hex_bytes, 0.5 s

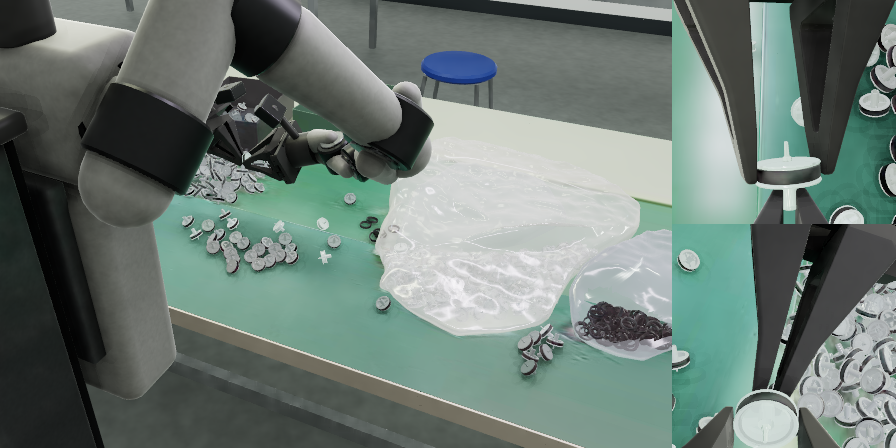R -150 563 1056, -87 36 34, 27 -23 94, 24. L -175 566 1066, 67 68 -31, -42 0 -91, 4. Camera 692, 0 55 83, 100 0 0

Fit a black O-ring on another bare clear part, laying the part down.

7E981C7CB7F87DE7F6D817F47F880580E7F07DDFFF
